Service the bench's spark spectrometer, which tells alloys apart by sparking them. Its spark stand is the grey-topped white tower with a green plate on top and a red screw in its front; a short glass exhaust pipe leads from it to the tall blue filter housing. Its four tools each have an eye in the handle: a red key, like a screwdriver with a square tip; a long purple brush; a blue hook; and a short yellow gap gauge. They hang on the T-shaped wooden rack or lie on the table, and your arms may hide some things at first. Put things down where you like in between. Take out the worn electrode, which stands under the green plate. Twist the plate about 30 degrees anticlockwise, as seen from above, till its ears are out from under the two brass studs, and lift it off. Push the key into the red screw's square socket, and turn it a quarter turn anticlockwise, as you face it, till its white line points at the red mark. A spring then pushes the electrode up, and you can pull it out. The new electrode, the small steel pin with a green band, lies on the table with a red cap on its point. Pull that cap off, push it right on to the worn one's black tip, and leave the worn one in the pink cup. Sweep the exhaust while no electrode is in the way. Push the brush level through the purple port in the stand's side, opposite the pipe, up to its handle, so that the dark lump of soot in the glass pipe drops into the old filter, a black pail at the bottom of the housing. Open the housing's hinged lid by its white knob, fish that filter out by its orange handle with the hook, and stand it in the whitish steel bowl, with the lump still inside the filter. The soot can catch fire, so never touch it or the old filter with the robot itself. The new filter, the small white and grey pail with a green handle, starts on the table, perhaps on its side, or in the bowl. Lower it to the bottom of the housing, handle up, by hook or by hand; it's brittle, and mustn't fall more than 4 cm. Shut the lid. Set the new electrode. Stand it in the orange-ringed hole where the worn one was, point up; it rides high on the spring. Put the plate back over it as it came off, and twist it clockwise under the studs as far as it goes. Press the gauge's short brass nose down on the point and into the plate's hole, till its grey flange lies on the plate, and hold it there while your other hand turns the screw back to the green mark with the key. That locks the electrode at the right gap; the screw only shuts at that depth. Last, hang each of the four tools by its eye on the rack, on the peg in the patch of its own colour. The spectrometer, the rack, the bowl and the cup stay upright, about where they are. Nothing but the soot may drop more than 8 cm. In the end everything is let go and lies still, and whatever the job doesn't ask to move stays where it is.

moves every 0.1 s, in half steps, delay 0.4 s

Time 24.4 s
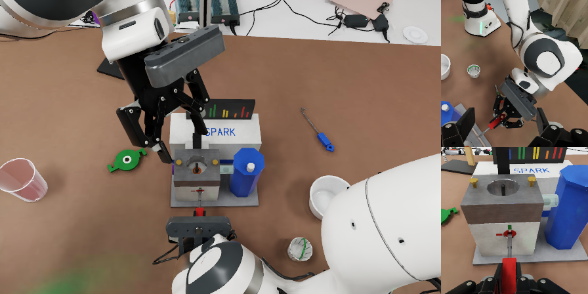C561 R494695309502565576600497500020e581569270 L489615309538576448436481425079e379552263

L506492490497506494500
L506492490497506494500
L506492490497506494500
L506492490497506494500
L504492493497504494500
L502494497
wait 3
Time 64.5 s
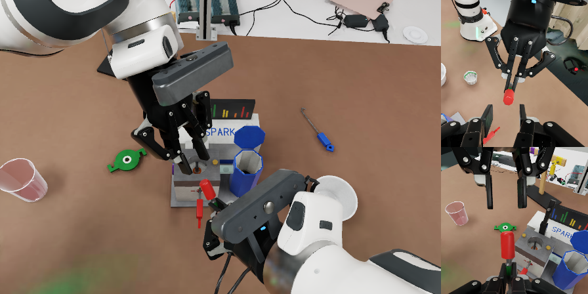C561 R500633294456567560580500559010e629560204 L494618303539575447433483428038e379552263

L515514486
L515512486
L515514486
L516514484
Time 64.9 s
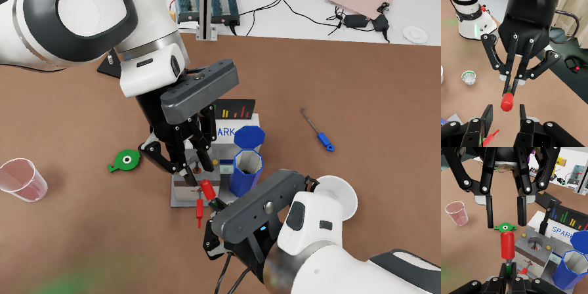C561 R500633294456567560580500559010e629560204 L495622301539576447433483427038e380552262

L515512486
L515504490
L512496495
L511494497
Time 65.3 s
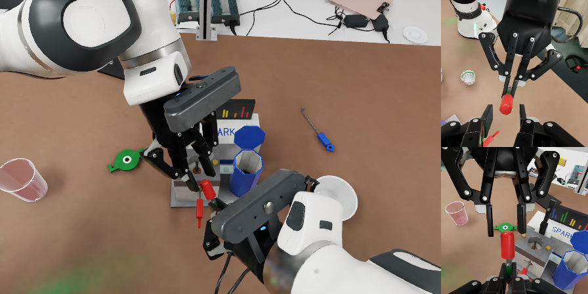C561 R500633294456567560580500559010e629560204 L496624299538576448433483427038e380552262

L511494497
L511494497
L511494497
L511494497
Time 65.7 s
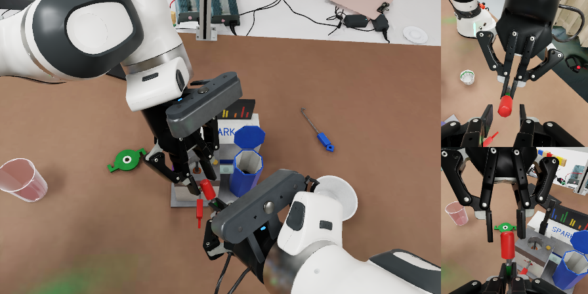C561 R500633294456567560580500559010e629560204 L496625298538576448433483427038e380552262

L508496498
L505498499
L504500500
hold
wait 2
